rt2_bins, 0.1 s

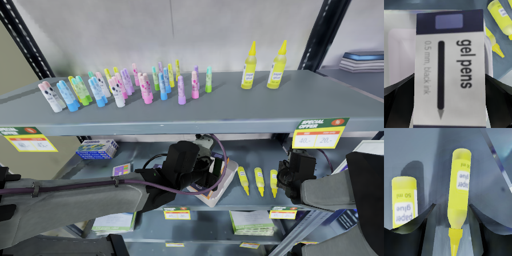R 306 -348 23, 73 -41 -55, -40 -91 15, 39. L 262 -19 133, 73 -56 -40, -57 -81 9, 77. Camera -84 10 557, 82 7 -57, 6 -100 -3

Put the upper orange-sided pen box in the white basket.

0 128 126 126 129 129 124 144 130 126 126 127 129 127 66
